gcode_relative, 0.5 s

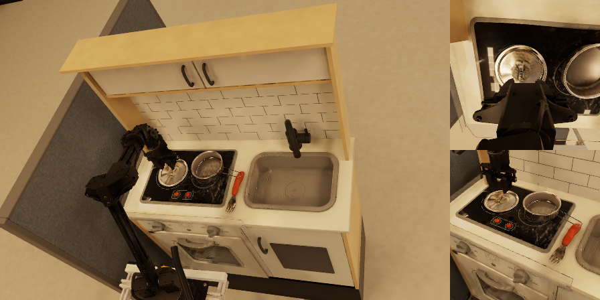R 362 113 61, 0 0 -100, 3 -100 0, 32. Camera -214 -495 931, 54 38 -75, 20 -93 -32

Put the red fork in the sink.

G91 G1 X-20.9 Y-58.8 Z6.2 A-0.2 B0.9 C-3.0 S34.2
